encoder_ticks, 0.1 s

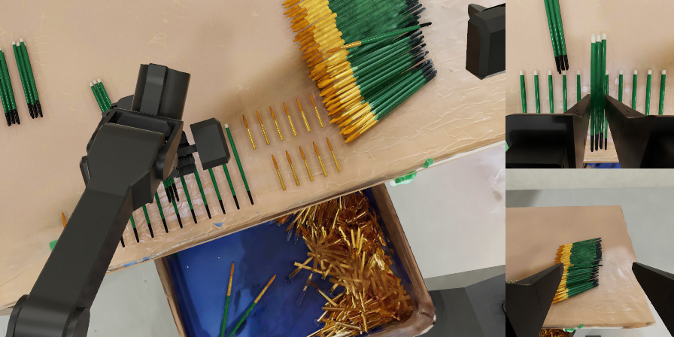R joints 0 69 75 -45 -1 1, 352 -308 280, 77 1 -64, 0 -100 -2, 86. L joints -30 113 83 -47 -7 -29, 372 117 47, 26 0 -97, -2 -100 0, 13. Camera 138 58 805, 23 -8 -97, -32 -95 0
2050,2839,2897,1539,2042,2057,86,1701,3333,2996,1509,1964,1723,13

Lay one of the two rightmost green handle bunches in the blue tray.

2050,2839,2897,1539,2042,2057,86,1623,3218,2842,1548,1963,1721,8
